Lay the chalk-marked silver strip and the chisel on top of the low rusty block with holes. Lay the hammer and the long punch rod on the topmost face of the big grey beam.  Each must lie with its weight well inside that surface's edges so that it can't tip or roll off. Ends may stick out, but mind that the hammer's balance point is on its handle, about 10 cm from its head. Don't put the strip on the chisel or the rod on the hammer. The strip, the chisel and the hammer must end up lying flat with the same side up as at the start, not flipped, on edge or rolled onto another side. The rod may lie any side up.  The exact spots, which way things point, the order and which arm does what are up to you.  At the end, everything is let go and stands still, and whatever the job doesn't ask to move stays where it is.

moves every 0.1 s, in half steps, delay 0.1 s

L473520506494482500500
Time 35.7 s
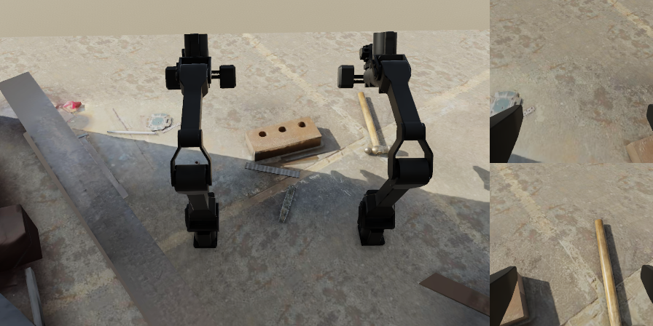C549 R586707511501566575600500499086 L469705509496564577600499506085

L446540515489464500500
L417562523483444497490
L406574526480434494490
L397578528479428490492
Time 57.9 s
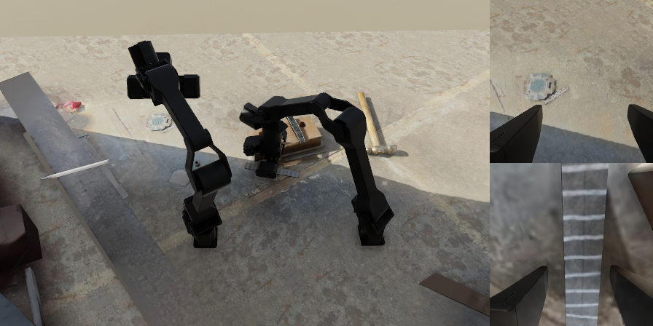C549 R521774481505600498524501597043 L447703496499567574600499502058

R500498500
R501498499
hold
R499502499500500500460
R499502499500500500460
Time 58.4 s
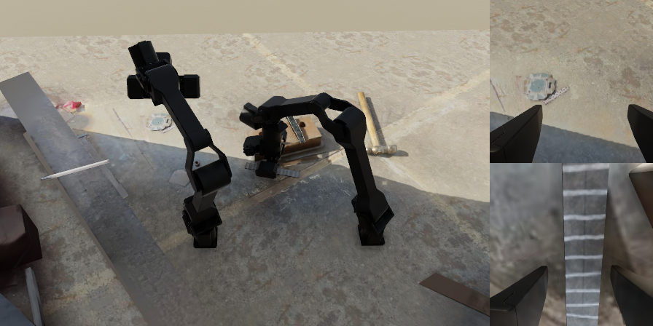C549 R521774481505600498524501597029 L447703496499567574600499502058

R500466500501500501471
R500434500500500500479
R501408521500520500479
R502402540500542500479
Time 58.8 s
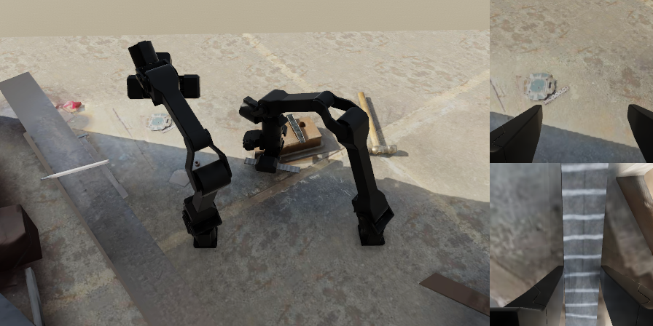C549 R520763483505600498526501596021 L447703496499567574600499502058

R504428560501562501490
R505462567500570500490
R505486572500574500490
R504492571500576500490
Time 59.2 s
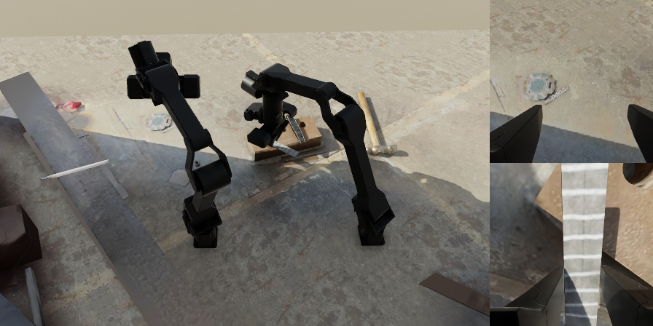C549 R521754496505600497568499574021 L447703496499567574600499502058

R505502567500570500490
R505510564500566500490
R502532545500546500490
R499550528500530500490
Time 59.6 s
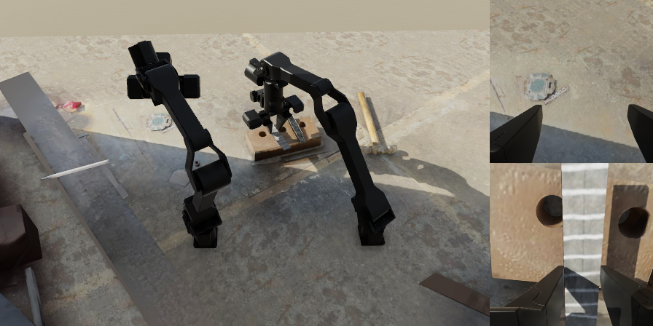C549 R522758509504600496593497536021 L447703496499567574600499502058

R500540511500512500490
R501522504
R500506503
hold
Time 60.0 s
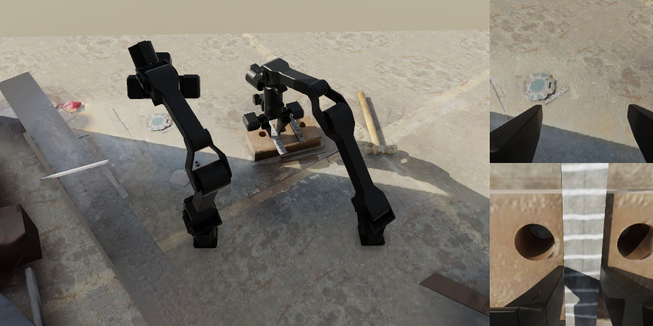C549 R522762509504600496595497533021 L447703496499567574600499502058

hold
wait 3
R500498500500500500520
R500500500500500500520
R500498500500500500519
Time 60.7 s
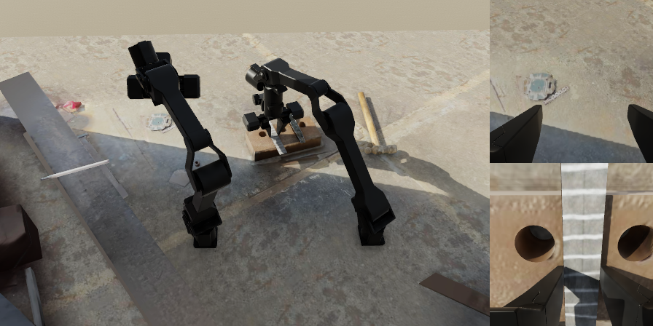C549 R522762510504600496595497533040 L447703496499567574600499502058

hold
hold
hold
hold
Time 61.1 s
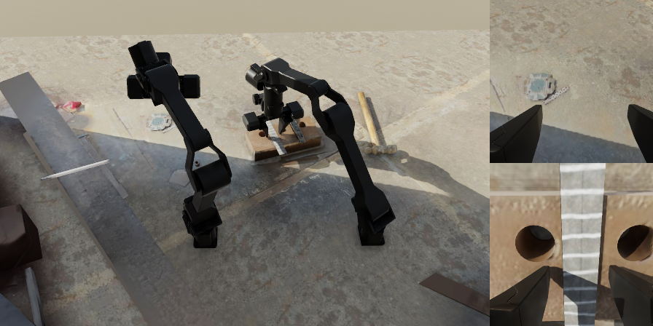C549 R522762510504600496595497533040 L447703496499567574600499502058

hold
R501466499
R504432499
R547422500508504503500
R586434498513508505500
R620472499517512506505
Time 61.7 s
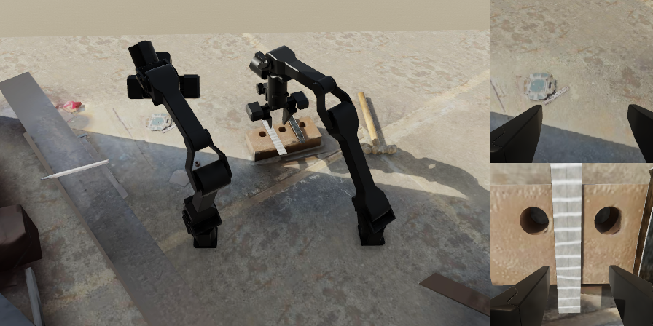C549 R530749510502600500595498530040 L447703496499567574600499502058

R633498498518512505505
R637514497520512503507
R639512498520514503500
R639510498520514503506
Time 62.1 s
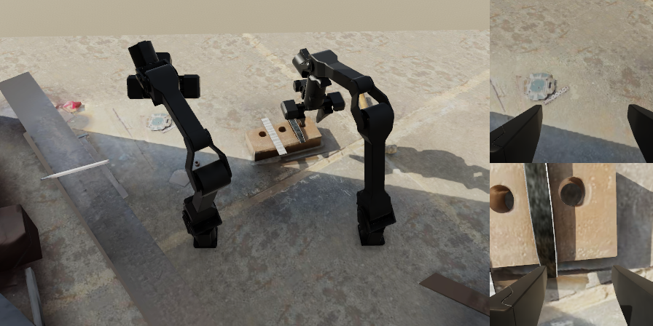C549 R557749509499599513598498521047 L447703496499567574600499502058

R639510498520512503500
R637510497521512502506
R639510495521512502500
R627508498520510503505
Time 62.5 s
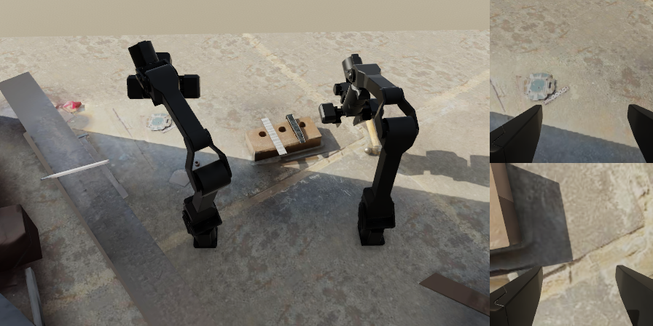C549 R585751508499596526599498511052 L447703496499567574600499502058

R619508498518510502500
R595508498514508500505
R576506499511508500500
R538502500506504500500
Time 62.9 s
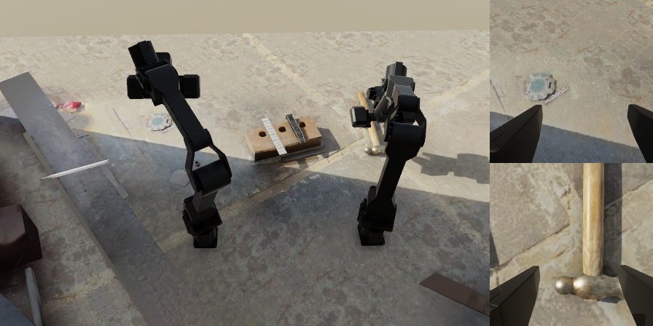C549 R605752507499593537600499505056 L447703496499567574600499502058

R511502500
hold
hold
hold
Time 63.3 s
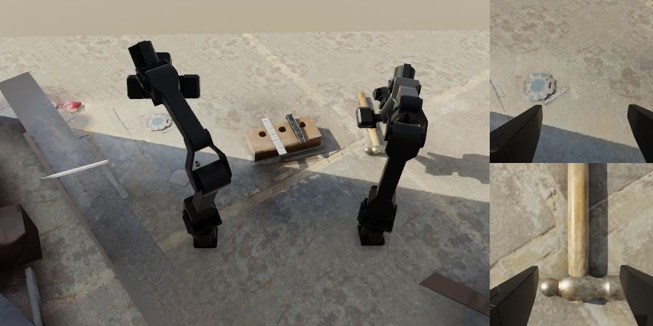C549 R606753507499593537600499505056 L447703496499567574600499502058

hold
R501524518500500500496
R499548540
R499566551500500500492
R499570554
R499562542
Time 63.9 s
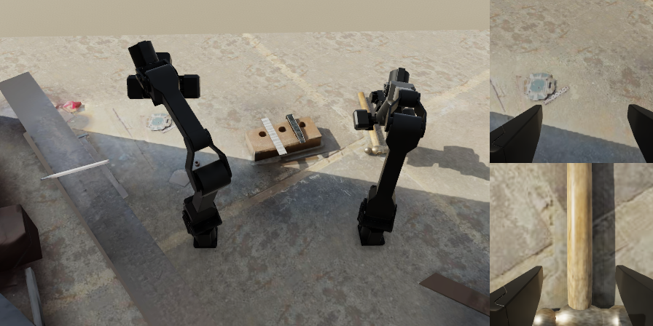C549 R606766517499593537600499504048 L447703496499567574600499502058

R499552531
R500534517
R500518508
R501506504
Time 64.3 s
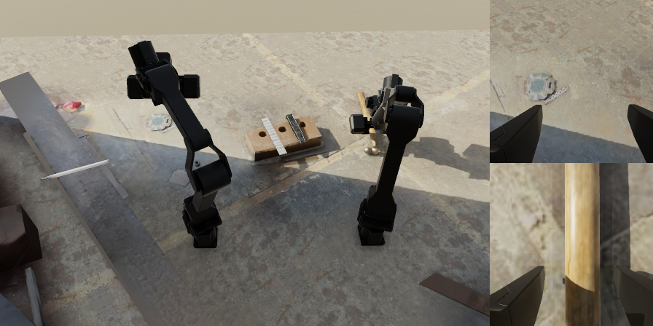C549 R606772520499593537600499504048 L447703496499567574600499502058

hold
hold
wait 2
R500504500
R500508500
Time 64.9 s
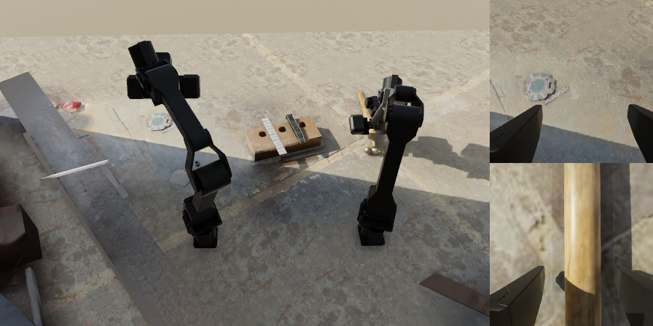C549 R606772520499593537600499504048 L447703496499567574600499502058

R499510499
R500510500
R500508500
R500500500
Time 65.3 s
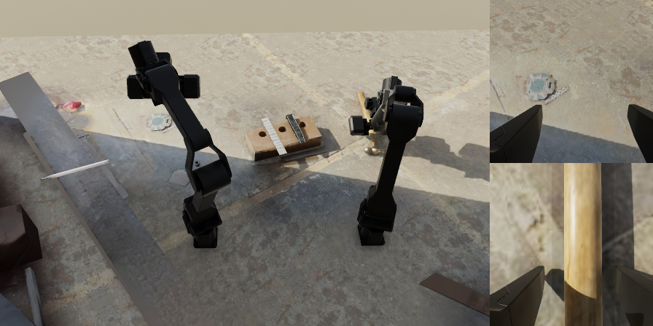C549 R606773520499593537600499504048 L447703496499567574600499502058

R500500500
R501500499
hold
hold
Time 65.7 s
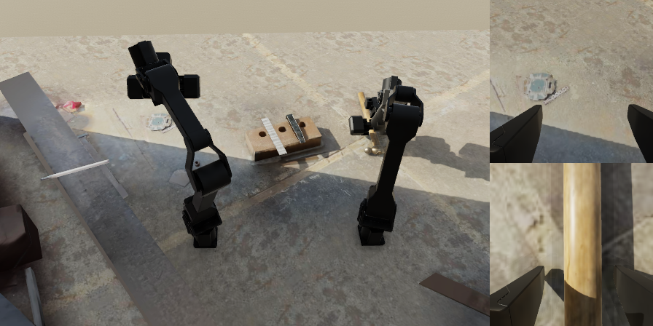C549 R606773520499593537600499504048 L447703496499567574600499502058

R499502499500500500460
R499502499500500500460
R500500500500500500466
R500502500500500500480
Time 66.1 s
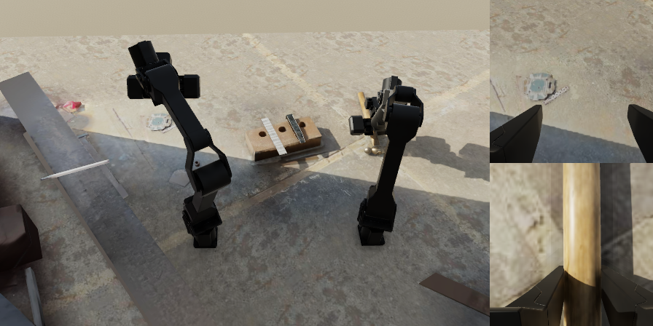C549 R606773520499593538600499504019 L447703496499567574600499502058

R500502500500500500481
R499500499500500500481
R496472487 L521502494500510506500
R492444477499498499490 L543506487501522513500
R475414468502484493490 L563510482502534520500
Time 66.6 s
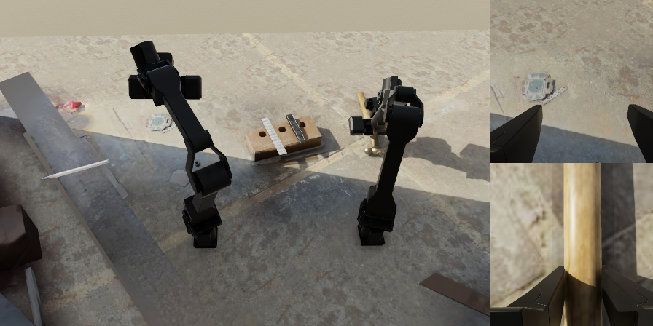C549 R605770517499594534600500504019 L451703495502567575600503495058

R457394466505470487490 L573512478505538523500
R432406466509452480490 L584514475508544523500
R418424465511440476490 L587514473509546524500
R413448469512434475490 L590516473512546524500
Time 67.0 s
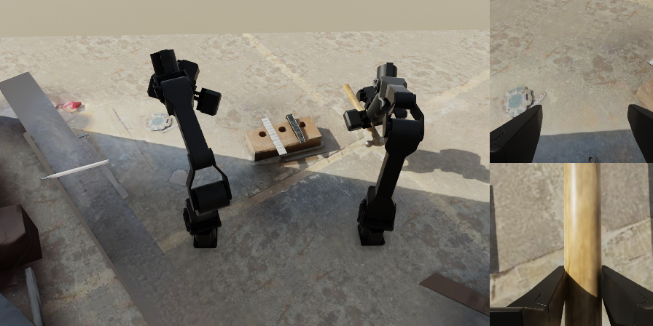C549 R593753510498592538593488534019 L467706490514564575592519466058

R412456473515434475490 L590514473514546523500
R413464475518436478490 L590514473515546522500
R413462478522436479490 L590514473516548520500
R413462478525434482490 L588514474519548520500
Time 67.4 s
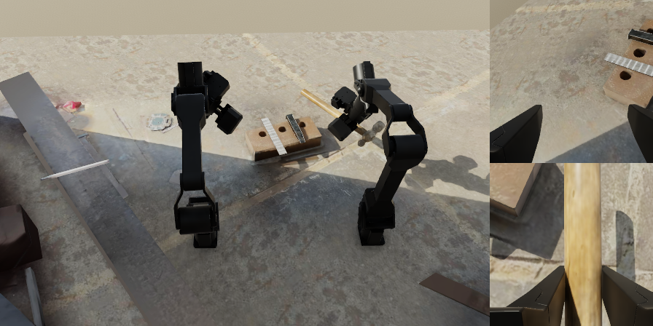C549 R576746504492589544565471570019 L486709485530559575572537442058

R412462476526434484490 L588514474521546519500
R410462475526436487490 L590514473521546516496
R410462475526436489490 L590514473522546515500
R410462475528434495490 L590518478525546512500
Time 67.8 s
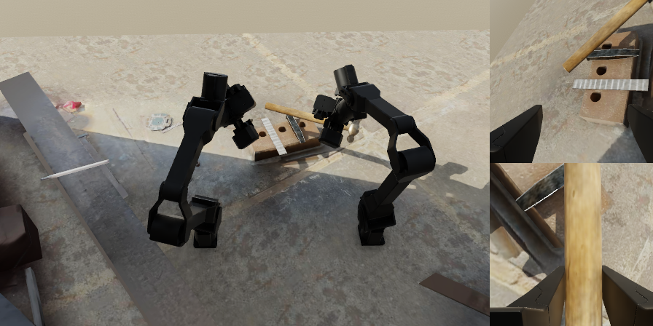C549 R559741499477583551525455586019 L504711479548553570545553428051

R410462475530434497490 L592522484524544511500
R416464475528440501490 L583534504518536508500
R423466477525446501490 L577540521515528505500
R440472483520456503490 L556542536508514503500
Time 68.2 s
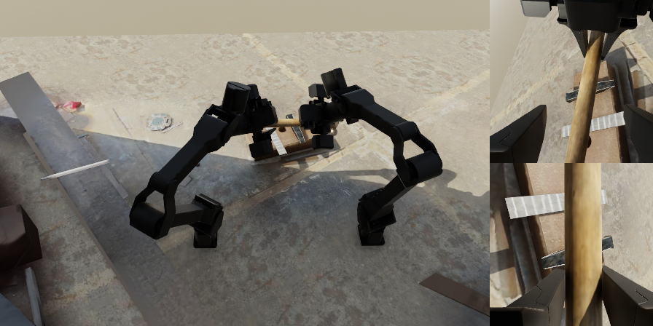C549 R543736494456575549489441580019 L521717480562546563523566428053

R449474487518464505490 L541538538504508502500
R473482495510482505490 L526534536
R490488501506494503490 L520528530
R500492503 L511514517
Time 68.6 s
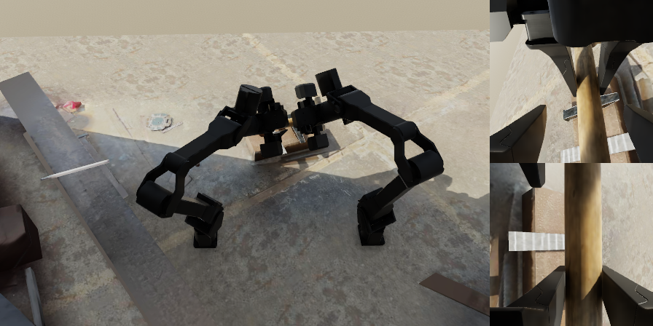C549 R537734493446571546478436573019 L528724486565546561520567429053

R499492501 L503506506
R499490501
R499490501
R499492501
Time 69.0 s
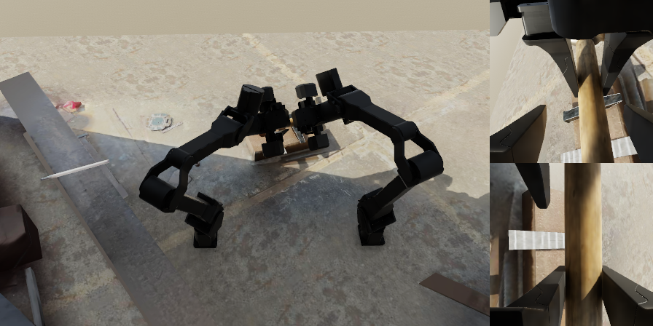C549 R537733493446570546478435573019 L528725487565546561520567429053

R500496500
hold
hold
hold
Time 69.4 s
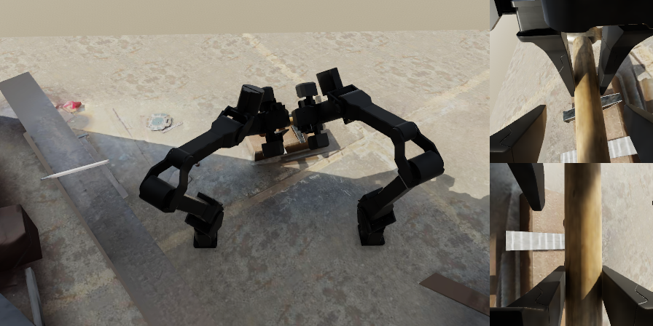C549 R537733493446570547478435572019 L528725487565546561520567429053

hold
L504512513
L506526524
L506532524500500500495
L505528520500500500495
L504514510500500500460
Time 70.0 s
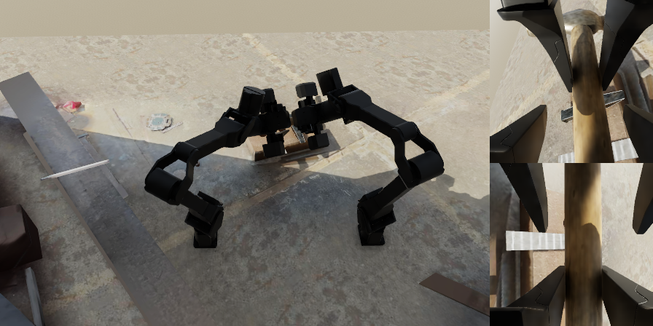C549 R537733493446570547478435572019 L529730491564546561520567429043

L501504504500500500460
L501498501500500500467
L500498500500500500480
L500500500500500500480
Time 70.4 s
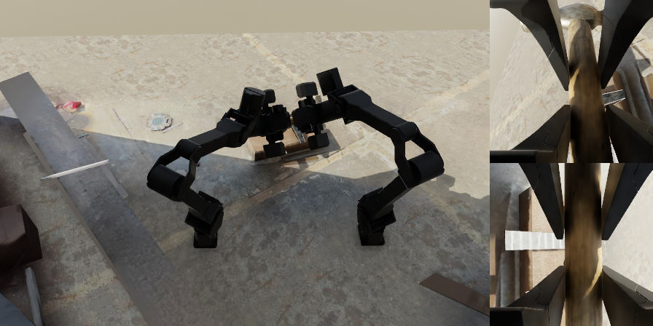C549 R537733493446570547478434572019 L530731492565546561520567428020

L500500500500500500480
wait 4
R500500500500500500537
R499500501500502500537
R500498500500500500533
R501504499499500499512 L501494501
R501506499 L501490501
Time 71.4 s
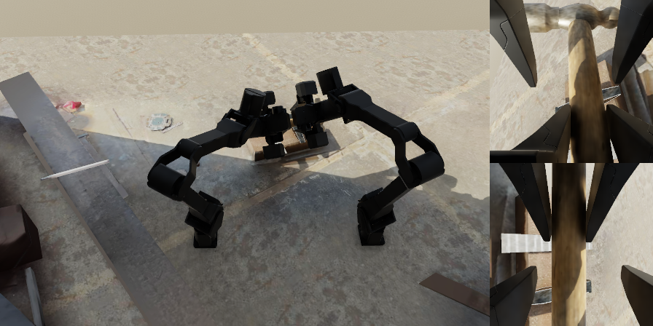C549 R536731493445569548479434572058 L529732492564548561520566428020

L501496501
L500498500
hold
hold
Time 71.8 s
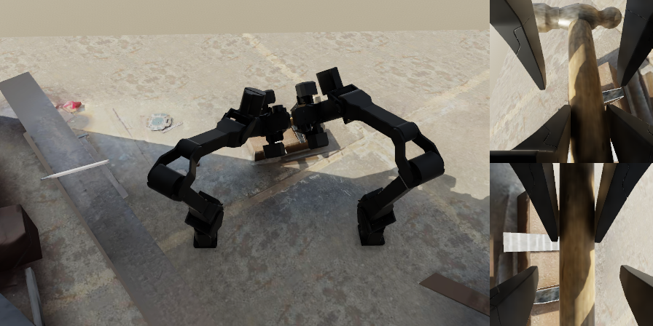C549 R536732493446569547478434572056 L529732492564547561520566428020

R520482486
R539460474
R560442468486516500500 L473490515494488497490
R572436465473532498500 L443482532490476495490
R567444475463546502500 L412472550486464494490
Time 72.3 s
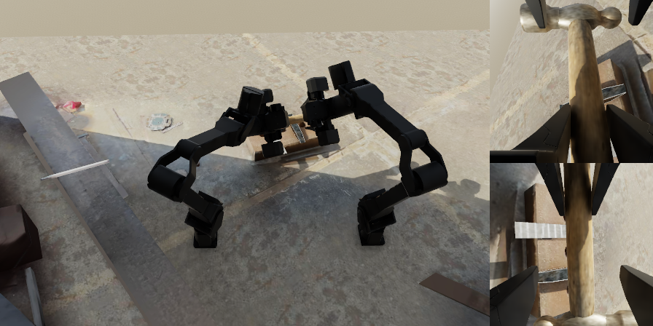C549 R547722487451574546486441580056 L524730495560548564526564428020

R556460486459550503500 L398466558485458492490
R545470496459554509500 L388464562483454491490
R541474497459554512500 L386464563483454488490
R540476498460554519500 L385466559485454487490
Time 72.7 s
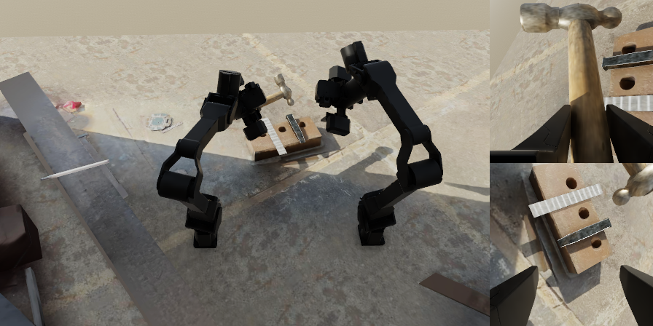C549 R556714486464584540521465592056 L502723507541553574551554433020

R538476500463554522500 L384466558485452487490
R532480502468550522500 L381466549486452485490
R528480501474546522500 L376468543486452483490
R523486501480536519500 L372470533489452483490
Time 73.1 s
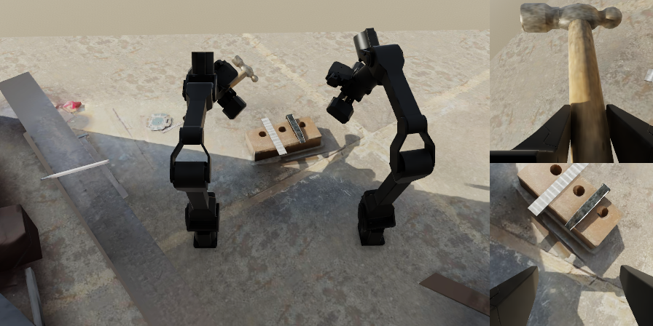C549 R563710486465588533556491583056 L478716517521557579576542450020

R517486500485528517500 L371470526491452481490
R508494500491514508500 L371474512491454481490
R501498499497504503500 L368476503493454481490
L366478492496454482490
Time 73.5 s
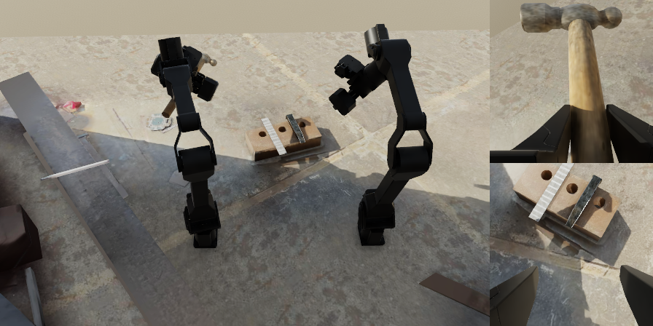C549 R565708486463587532566501575056 L449711520499561579594527480020

L367480485496456482490
L370482477498458480490
L372484472499458482490
L372486470502458482490
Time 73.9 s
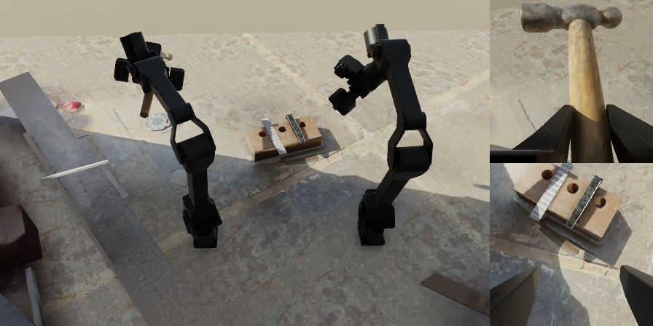C549 R565708486463587532566501575056 L425708517485563576599516506020

L369484469503458483490
L371486468503460483490
L371486465503462486490
L372490461503464489490
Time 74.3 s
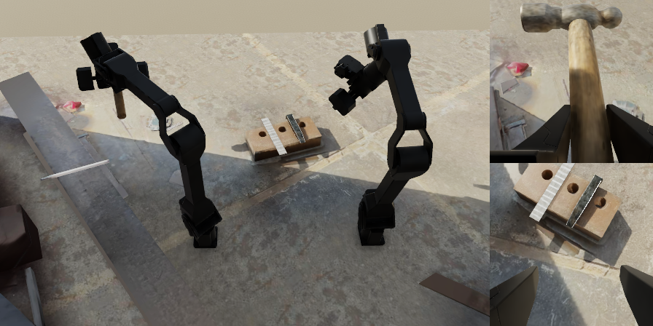C549 R565708486463587532566501575056 L399705510471564571594505534020

L372494458505466490490
L373496455504470493490
L375498453502474496490
L378500450500476497490
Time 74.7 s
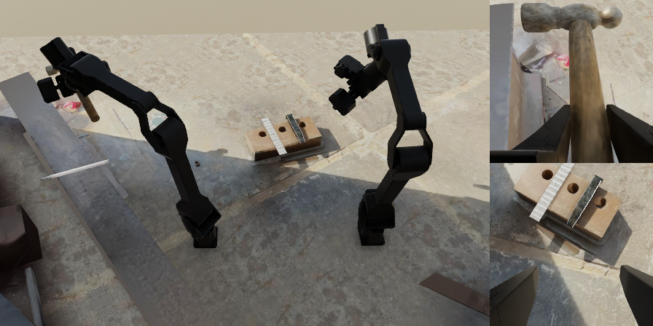C549 R565708486463587532566501575056 L373705501459564565584499554020

L378504447500478500490
L398522456500482500490
L416538464500486500490
L455550482500492500490
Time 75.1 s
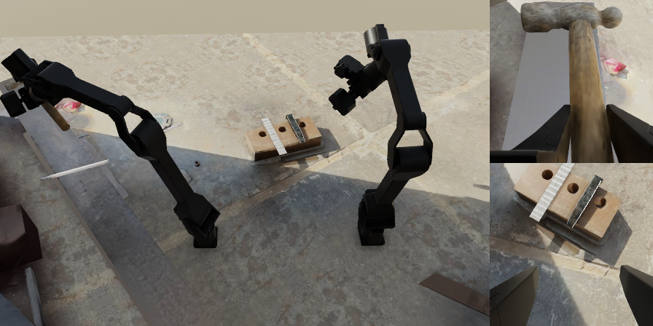C549 R565708486463587532566501575056 L352709492451565559576499565020

L482552492
L500536500
L500520500
L503518500
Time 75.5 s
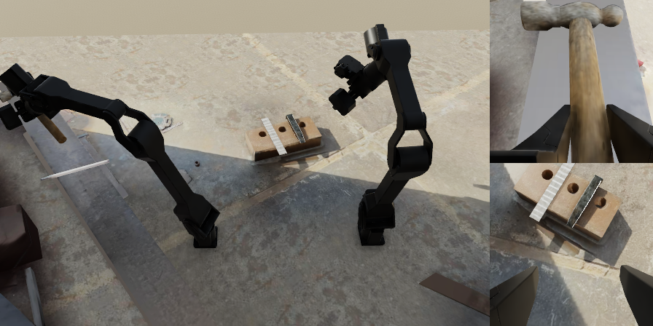C549 R565708486463587532566501575056 L350716491449563558575499566020

L501522499
L503518500
L503512500
L501514501
